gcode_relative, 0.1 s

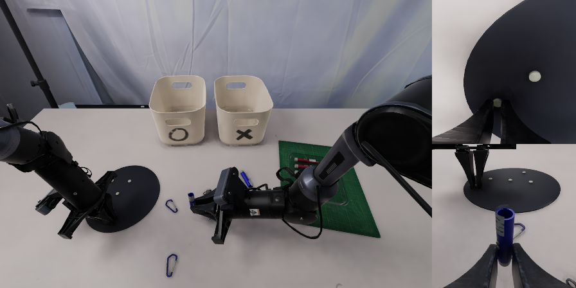R 255 42 54, 21 91 -37, 97 -23 -2, 12. L 245 259 18, -8 -27 -96, 98 -22 -2, 7. Camera -9 1 493, 74 -1 -68, -1 -100 0

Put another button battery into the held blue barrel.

T1 G91 G1 X0.0 Y0.0 Z0.0 A0.0 B0.0 C0.0 S0.0
T2 G91 G1 X2.1 Y-9.2 Z12.4 A0.0 B0.0 C0.0 S0.0
